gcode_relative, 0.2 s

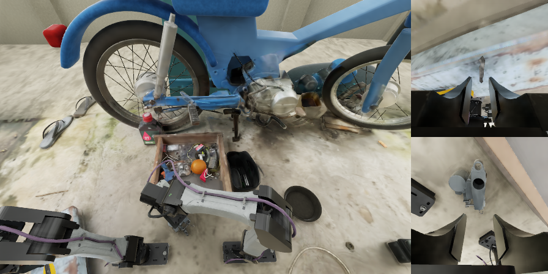R 112 53 116, 24 10 -96, 72 -68 11, 46. L -19 521 94, -2 -5 -100, 99 14 -3, 29. Camera -91 -12 820, 64 -4 -76, -2 -100 3

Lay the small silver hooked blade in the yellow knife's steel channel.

T1 G91 G1 X-1.1 Y-0.2 Z6.1 A0.3 B-0.3 C0.0 S46.1
T2 G91 G1 X0.0 Y0.9 Z-1.5 A0.0 B0.0 C0.0 S28.0
